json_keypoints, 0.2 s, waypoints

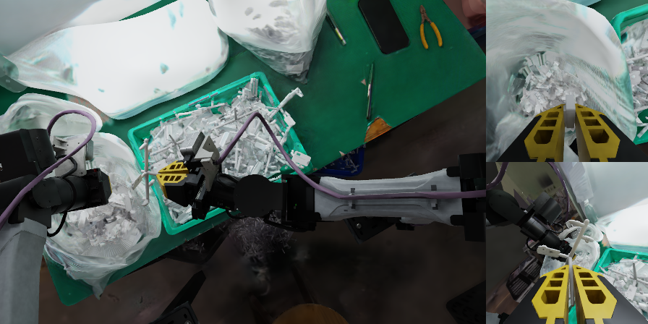R 271 88 222, 67 74 -10, 59 -61 -53, 4. L 340 232 120, 16 -10 -98, -31 -95 4, 11. Camera 152 0 749, 15 -8 -99, -48 -88 0
{"right": {"points": [190.7, -0.1, 234.8, 263.7, 95.7, 228.6, 277.9, 81.0, 215.8]}, "left": {"points": [321.4, 243.1, 237.5, 335.6, 217.0, 120.2, 345.3, 246.2, 119.0]}}

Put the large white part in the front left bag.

{"right": {"points": [190.8, -0.2, 234.6, 264.9, 94.4, 227.5, 276.7, 82.3, 216.9]}, "left": {"points": [330.8, 249.0, 206.4, 343.2, 234.6, 87.5, 348.9, 253.8, 87.4]}}
